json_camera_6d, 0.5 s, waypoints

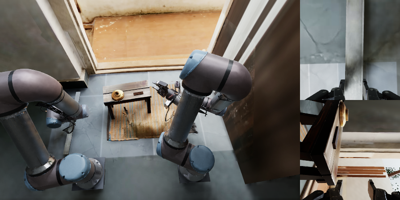R 28 -104 1182, -79 -54 30, 0 -48 -88, 49. L -544 139 1274, 0 49 87, -100 2 -1, 34. Camera 1055, 0 -49 -87
{"right": {"position": [0.028, -0.104, 1.182], "rotation": [-0.613, 0.692, -0.380, -0.001, -0.482, -0.876], "gripper": 0.049}, "left": {"position": [-0.544, 0.139, 1.274], "rotation": [0.018, 0.872, -0.490, -1.000, 0.016, -0.009], "gripper": 0.034}}

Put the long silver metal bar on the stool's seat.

{"right": {"position": [0.028, -0.104, 1.182], "rotation": [-0.612, 0.693, -0.380, -0.001, -0.482, -0.876], "gripper": 0.048}, "left": {"position": [-0.541, 0.120, 1.243], "rotation": [0.011, 0.872, -0.490, -1.000, 0.010, -0.005], "gripper": 0.013}}
